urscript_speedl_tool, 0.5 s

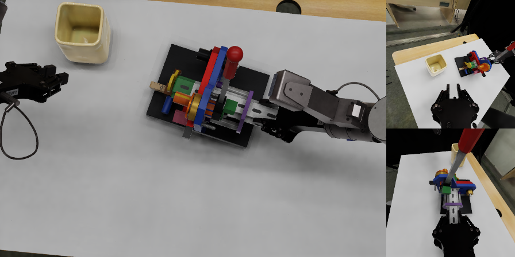R 120 988 234, -66 71 23, 32 -2 95, 26. L -219 915 277, 59 70 40, 77 -34 -54, 22. Camera 1087, 0 98 20, 100 0 0

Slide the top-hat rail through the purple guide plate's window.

speedl(in_tool([0.007, 0.000, 0.007, 0.00, 0.00, 0.00]), a=5) # right
rq_move(255) # right
speedl(in_tool([0.000, 0.000, 0.000, 0.00, 0.00, 0.00]), a=5) # left
rq_move(171) # left
